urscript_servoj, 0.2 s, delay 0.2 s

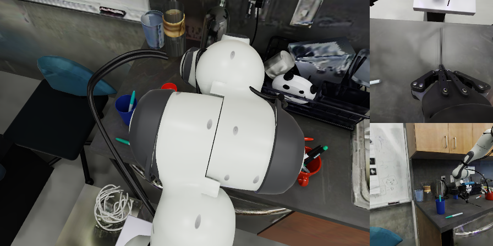R joints -3 16 7 -122 -1 112 0, 451 32 21, -43 -1 -90, -4 100 1, 4. Camera 14 -17 836, 47 17 -86, 31 -95 -2
servoj([-0.0477, 0.2838, 0.1159, -2.1210, -0.0206, 1.9592, 0.0023])
rq_move(245)

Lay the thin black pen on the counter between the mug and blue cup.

servoj([-0.0448, 0.2851, 0.1143, -2.1316, -0.0393, 1.9944, -0.0003])
rq_move(255)
